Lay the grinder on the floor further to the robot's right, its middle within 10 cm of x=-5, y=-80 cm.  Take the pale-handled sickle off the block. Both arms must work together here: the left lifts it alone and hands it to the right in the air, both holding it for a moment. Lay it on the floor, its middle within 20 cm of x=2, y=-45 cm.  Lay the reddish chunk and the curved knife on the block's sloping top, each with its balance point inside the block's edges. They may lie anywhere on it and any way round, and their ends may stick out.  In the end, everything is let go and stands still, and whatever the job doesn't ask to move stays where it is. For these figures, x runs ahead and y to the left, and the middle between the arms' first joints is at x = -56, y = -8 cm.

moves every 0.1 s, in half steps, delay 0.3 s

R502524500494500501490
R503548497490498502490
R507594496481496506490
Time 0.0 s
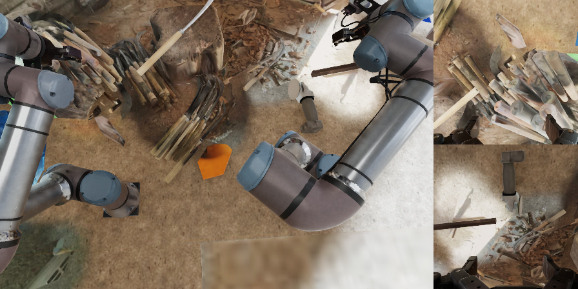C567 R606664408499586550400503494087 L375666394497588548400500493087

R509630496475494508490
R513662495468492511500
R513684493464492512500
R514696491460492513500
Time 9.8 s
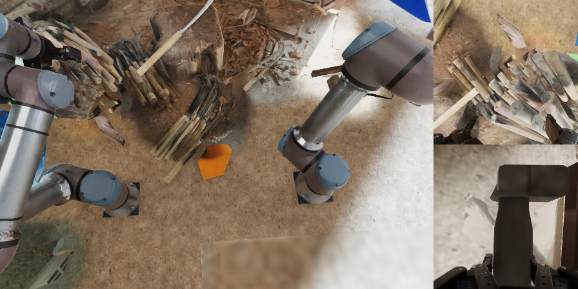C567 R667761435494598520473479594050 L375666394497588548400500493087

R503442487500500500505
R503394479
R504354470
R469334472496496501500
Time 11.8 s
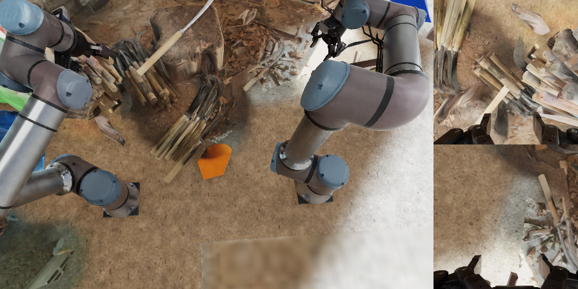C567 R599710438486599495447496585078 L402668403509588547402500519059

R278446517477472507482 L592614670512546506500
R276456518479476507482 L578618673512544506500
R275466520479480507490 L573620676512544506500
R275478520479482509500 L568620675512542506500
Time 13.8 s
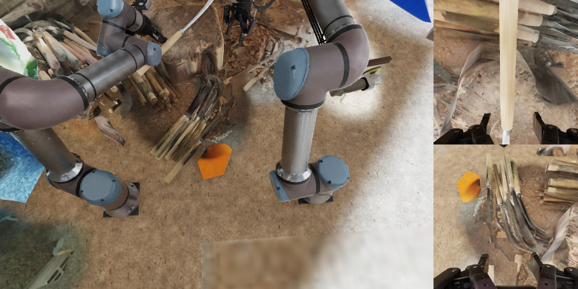C567 R515697446480592466426508566060 L438709465532583546431487571059

hold
L503524503
L506548509
L509574514
L512594516
L511594514
L509590512
L507582511
L506576509
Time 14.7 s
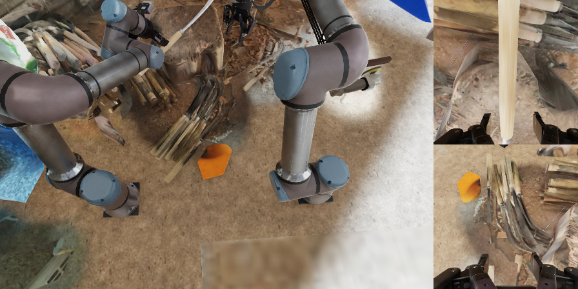C567 R515697446480592465426509566060 L438715467532583546431487571059

L503556505
L503540503
L502524500500502500460
L500514500500502500460
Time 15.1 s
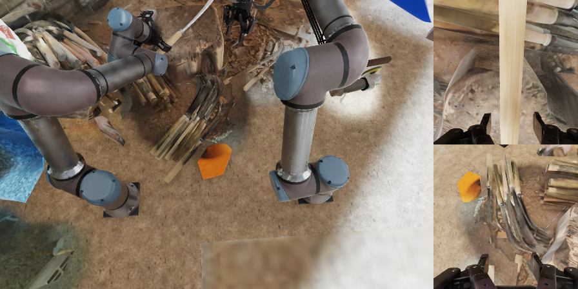C567 R515697446480592465425509566060 L440726469532583546431487571059

L500510498500502500460
L500508498
L500506498500500500460
L500506498500500502468
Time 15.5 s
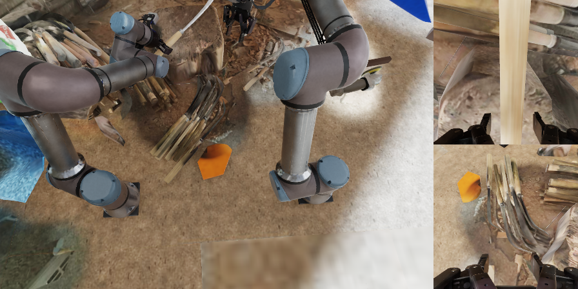C567 R515697446480592465425509566060 L440729470532583546431487571052

L500506498498500502468
L500506498498500502468
L498506498
L498506498
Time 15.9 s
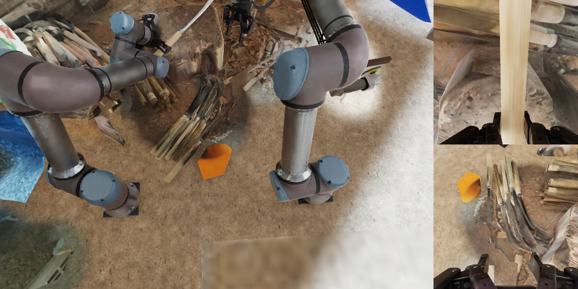C567 R515697446480592465425509566060 L440729470533582546431487571031

L498506498
L498506498
L498506498
L498506498
L500506498
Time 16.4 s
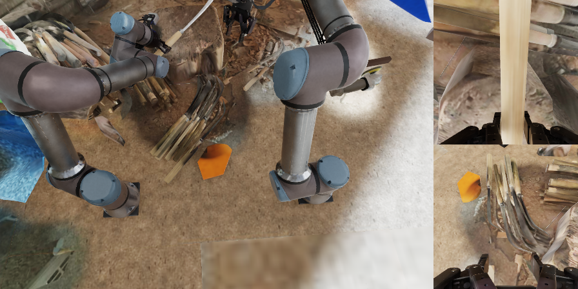C567 R515697446480592465425509566060 L440729470532583546431487572031

L500506498
L500506498
L498506498
L498506498
L505480495
L512454491
L538418477
L560382464
L597394437502496510490
L622416413502492520490
L644448394502488528490
L655474379501486533490
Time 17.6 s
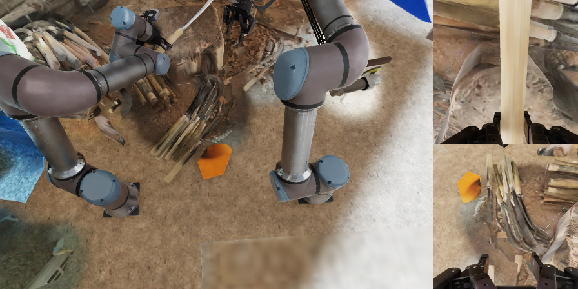C567 R515697446480592465426509566060 L444722467531583546431487572031

L662492371502486534490
L663500367502486536490
L663504367502486536490
L661506369504488534490
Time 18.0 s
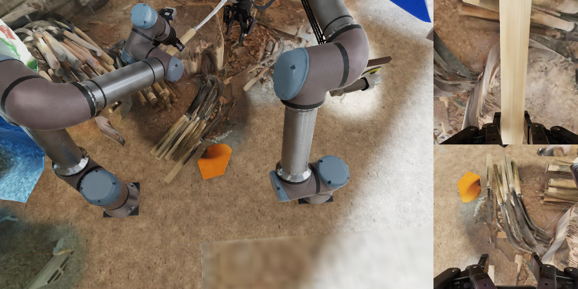C567 R515697446480592465426509566060 L460715456521586547430480569031

L649502380503488532490
L635502392504490528490
L611504411503492524490
L590502428502494520490
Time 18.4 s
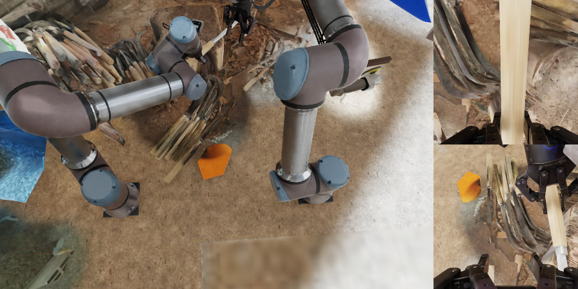C567 R515697446480592465426509566060 L480716440505588547430469565031

L561500451503496514490
L538498469502496508490
L521498483
L510498492
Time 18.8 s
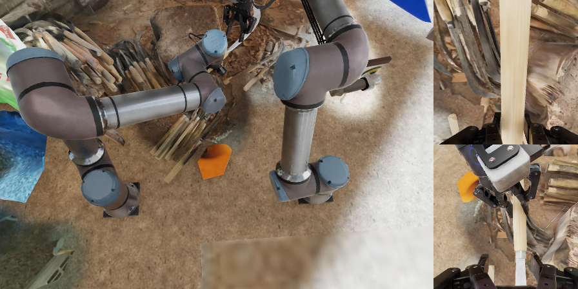C567 R515697446480592465426509566060 L494716429494587548432461562031

L503498497
hold
hold
hold
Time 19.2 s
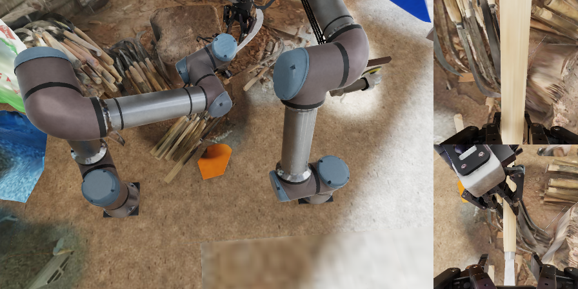C567 R515697446480592465426509566060 L497716426492587549432460561031

hold
R494524491
R488546484
R483570477
R479586470
R479586470
R479582470
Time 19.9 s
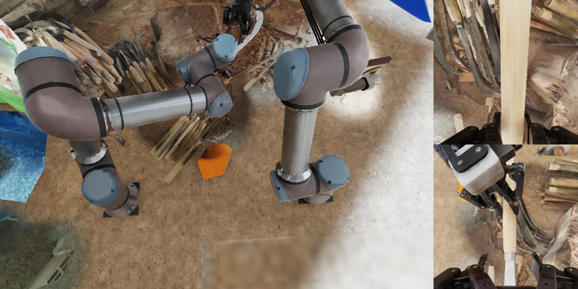C567 R514699445480592465426509566060 L497716426491587549432459560031

R482574473
R484568475
R487550480
R491534488
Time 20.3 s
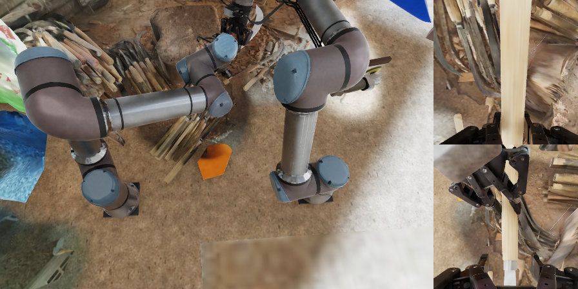C567 R512709442480592465426509566060 L497716426491587549432459561031

R494520491500500500460
R497510495500500500460
R497506497500500500460
hold
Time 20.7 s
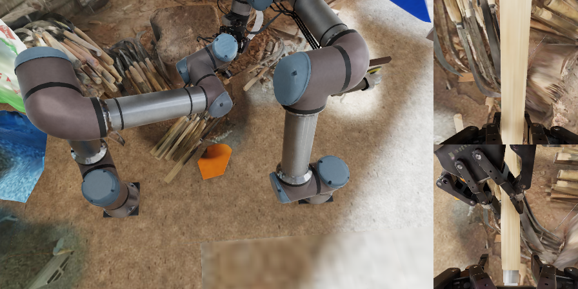C567 R511716440480592465426509566060 L497716426491587549432459561031

R498502498500500500460
R500502498500500500466
R500502498500500500466
R500502498500498500466
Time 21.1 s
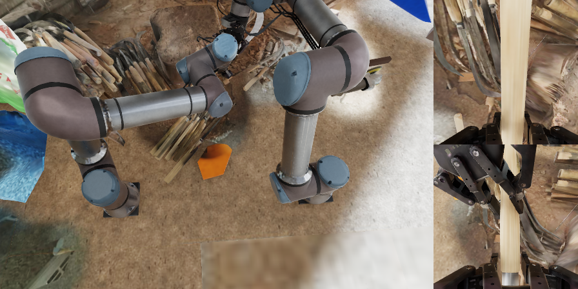C567 R510717439480592465426509566034 L498716426492587549432459561031

hold
hold
hold
hold
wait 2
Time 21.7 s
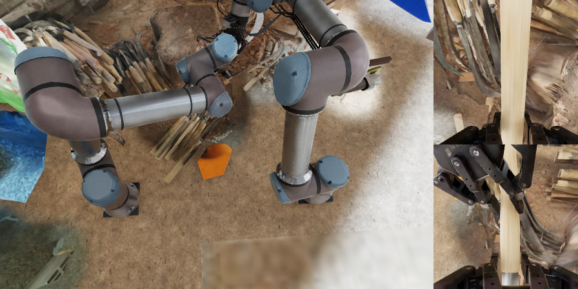C567 R510717439480592465425509566034 L498716426492587549432459561031

L500500500500500500540
L500500500500500500540
L500500500500500500540
L500500500500500500540
L498480480500500500540
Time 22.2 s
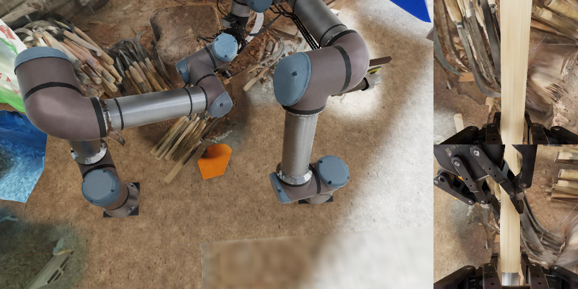C567 R510717439480592465425508566034 L498716426492587549432459561031

L494458462500500500534
L476434432497508503520
L458418407493514506515
L419442395480538513508
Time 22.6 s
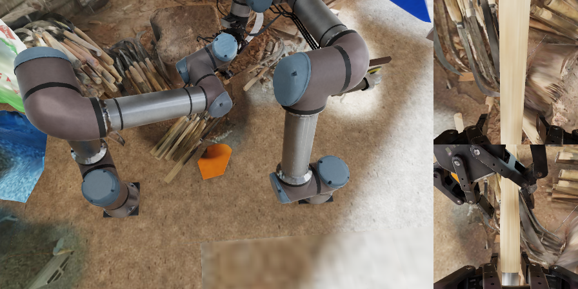C567 R510717439480592465425509566034 L497715426492587549431459560069

L383472391468560520500
R523510501 L353504392459578526500
R545520500500498500490 L333526396451590529500
R588538501502496502490 L323538396449596530500
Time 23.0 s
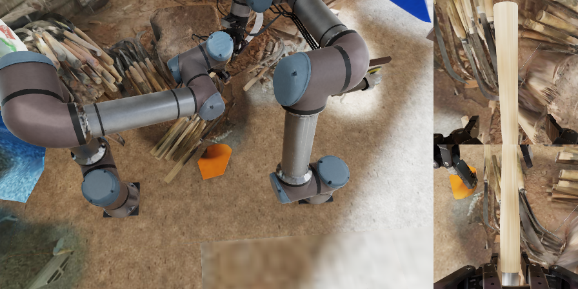C567 R510717439480592465425509566034 L493707416493588547436460566087

R624550503503494503490 L317544398447600530500
R654560502505492505490 L315548398447600530500
R673570502505490505490 L313550399445602531500
R685576501505490505490 L312552403445602531500
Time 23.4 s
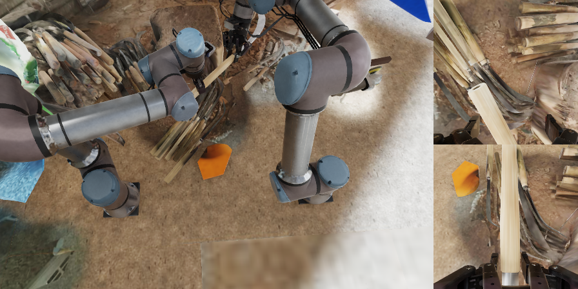C567 R515720439480591465424509565034 L474708404496595531468469590087

R691578500505490505490 L311554409445602531500
R695580499505488505490 L309558416451594529500
R695580499505488505490 L309562424457588528500
R697580499505488505490 L305570433472572521500
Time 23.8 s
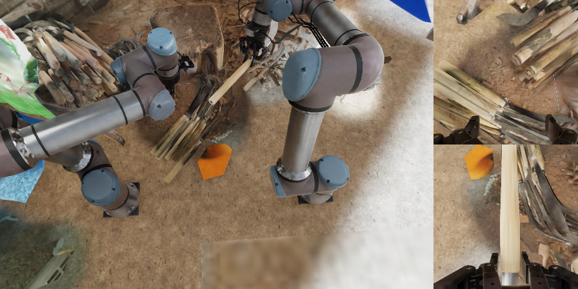C567 R535728439480592465422506562034 L452714393492599512512489599087

R697580499505488505490 L302574442487556515500
R682580500505490505490 L299582453498544511500
R668582499505490505490 L299586461506538509500
R633592499503492503490 L301590471510534506500
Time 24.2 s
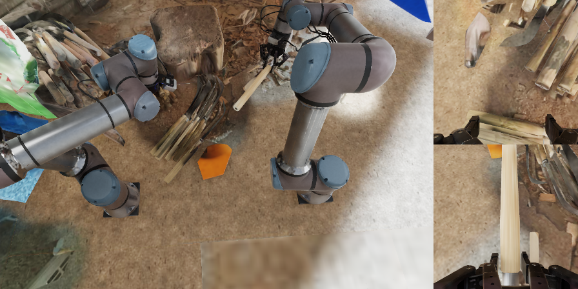C567 R558738439480592466419504558034 L429721384483599500547509588087

R602602499503494503490 L304592475512532506500
R566602500 L319586479512528506500
R539602499 L334578482509524504500
R520588500 L364564486507520505500
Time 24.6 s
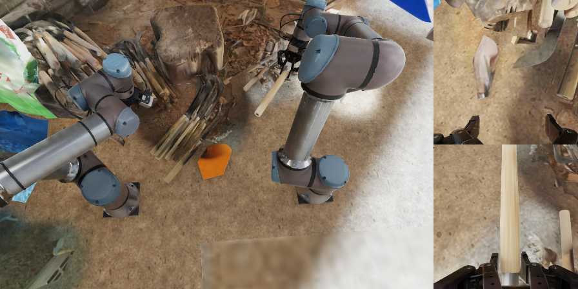C567 R578748439479592467416501555034 L404731379480598504561510579087

R512574499 L389552488507516503500
R506562499 L424536490505512503500
R504554499 L453524492502508502500
R502538500 L474514496
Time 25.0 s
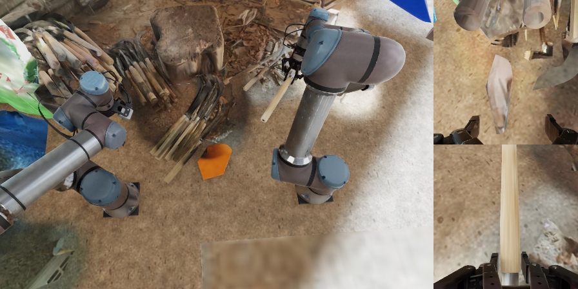C567 R584760439479592467415500553034 L384740377479597510569507572087

R502524500 L487508497
R502514502 L493504497
R502506502 L498502498
hold
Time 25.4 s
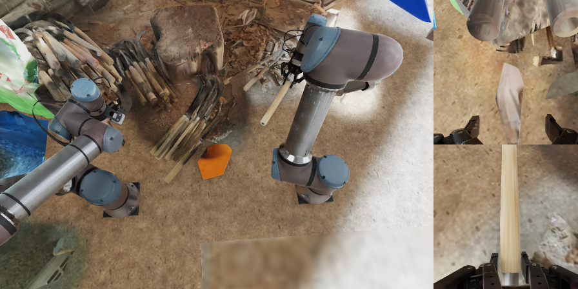C567 R584766439479592467415500553034 L377743376479597513571507570087

hold
hold
hold
R502498500500502500526 L493526504
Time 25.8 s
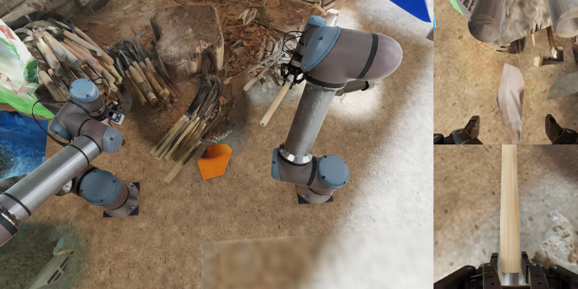C567 R584768439479592467415500553034 L377743376479597513572507569087

R502498500500502500526 L486550509
R500498500500502500526 L480576513500504500500
R500498500500500500526 L475594516
R507470511500500500518 L477594515
R513442520 L476590514
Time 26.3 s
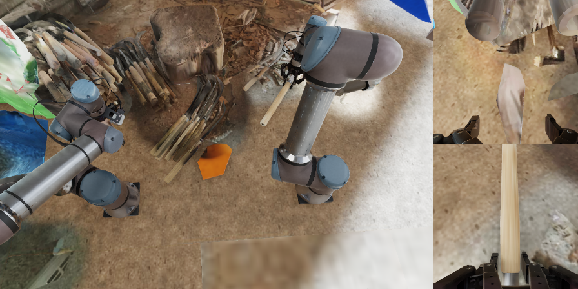C567 R584768439479592467416500554038 L376746377478597513572507569087

R497406542507502496490 L480580511
R479376562515506493490 L482574510
R426388574529514485490 L487554507
R377406583543520480490 L493536504
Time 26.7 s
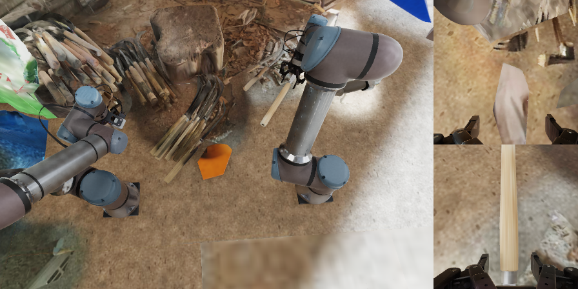C567 R585767440479592467416500554060 L374755379479597513573507568087

R352432581550522476500 L496522501500502500460
R341450575552522476500 L498512500500502500460
R359466558545520480500 L498506500500500500460
R380474548537516483500 L498504500
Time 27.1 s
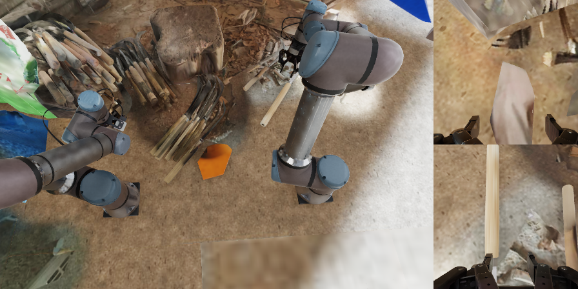C567 R581754447482595474418499557049 L372763380479597513573507568087

R417482531526512490500 L500502500500500500460
R447488520517506494500 L500502500500500500460
R470492511510504498500 L500502498500500500460
R485494505 L500502498500500500460
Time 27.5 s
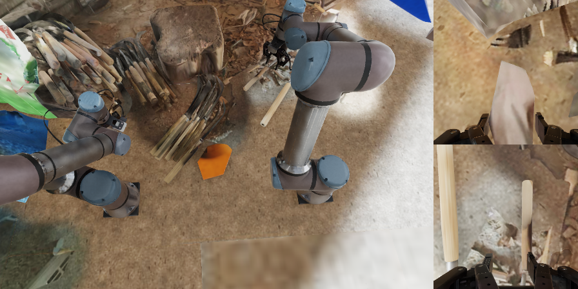C567 R562749456491600497423495564049 L372765380479597514573507568064

R492496502
R496496499
R496496499
R496496499
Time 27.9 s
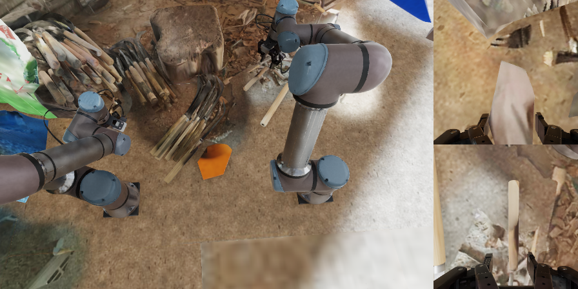C567 R557748458492600502424493565049 L372765380479597514573507568064

R496496499
R498496500
R498496500
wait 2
L505476495
L510450492
L526404488
L541364491
L574346500500508500490
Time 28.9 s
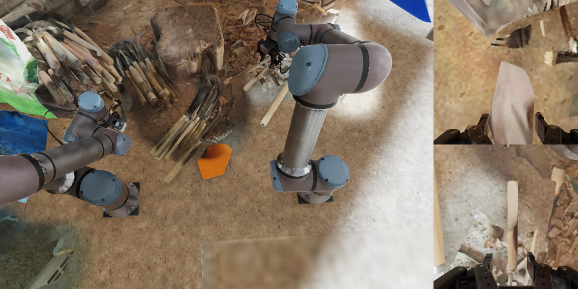C567 R557748458492600503425492565049 L372764380479597513573507568064

L601338510500518498490
L628346524502526498490
L650356536502532498490
L664366547501536496490
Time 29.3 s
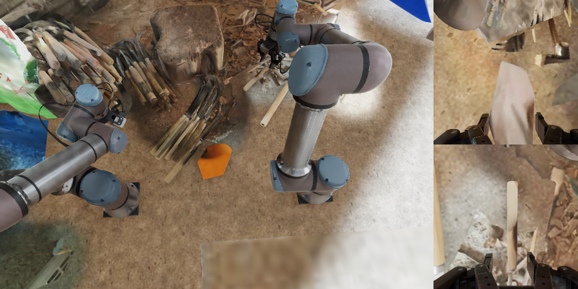C567 R556747458492600503425492565049 L377751379479597513574507567064

L670374556501538496490
L670382572501538496490
L666388590501540496490
L653400615505542497490
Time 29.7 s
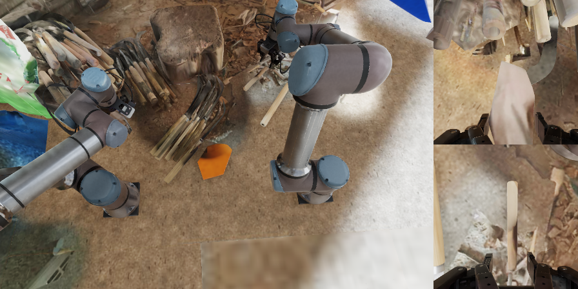C567 R556747458492600503425492565049 L393733383481597516582506558064

L643408636510546498490
L626422660514550499490
L612432678519552502490
L595444694521552501490
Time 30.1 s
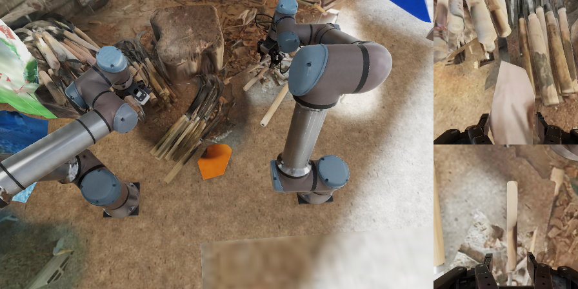C567 R556747458492600503425492565049 L412720393486597520590504543064

L579454704521550503490
L568462710521550503490
L561466714521548503490
L555470715521548501490
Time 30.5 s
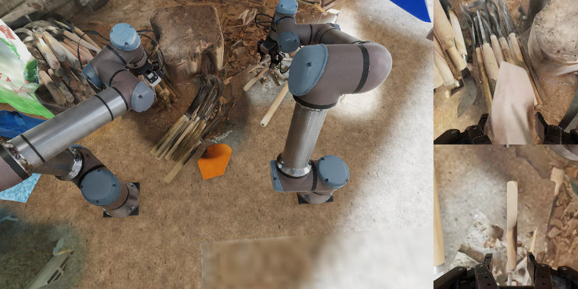C567 R556747458492600503425492565049 L427712413491595528597502524064

L555472717521548501490
L553472718521548501490
L553472718521548501490
L552476712521546501490
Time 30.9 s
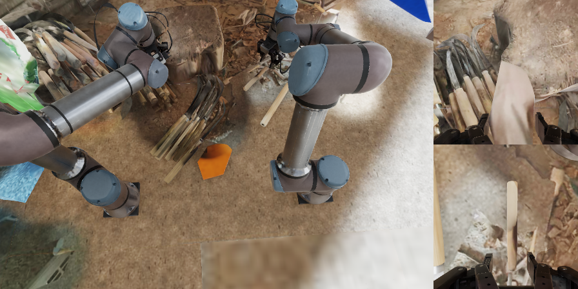C567 R556747458492600503425492565049 L434707439497593538600502503064

L551480706521546501490
L543502681519538502490
L538524658515530501490
L528550617511520502490
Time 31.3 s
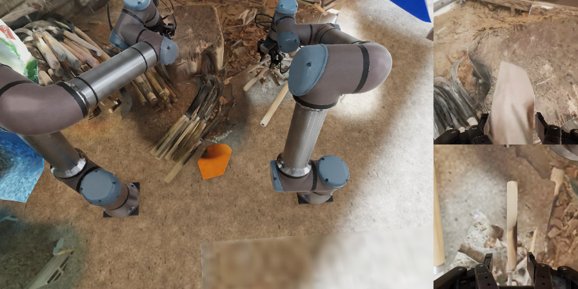C567 R556747458492600503425492565049 L441704464504589545599504484064

L523570585506512501490
L517570556504506499490
L512566536
L508556525
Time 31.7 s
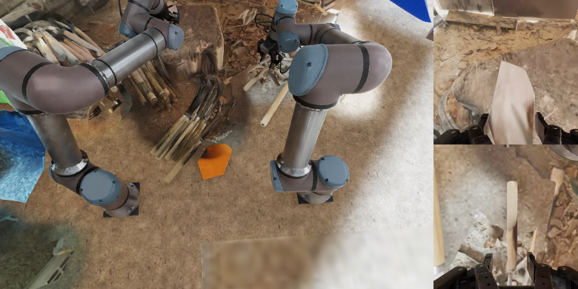C567 R556747458492600503425492565049 L446706483510586550595506471064

L506550519
L503538514
L502528508
L501516506
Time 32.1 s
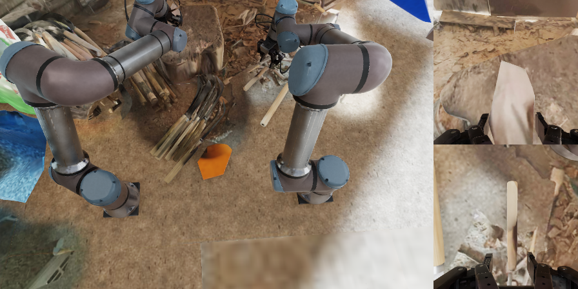C567 R556747458492600503425492565049 L447714489511586551595506469064

L500510502
L500506502
hold
hold
